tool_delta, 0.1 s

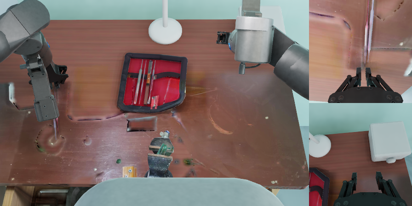R 160 725 628, 6 74 67, 100 1 -9, 39. L -271 828 580, -4 98 20, -98 0 -19, 10. Camera 857, -3 84 53, 100 3 0

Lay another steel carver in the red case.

R500500500500500500501 L504503504499503499499
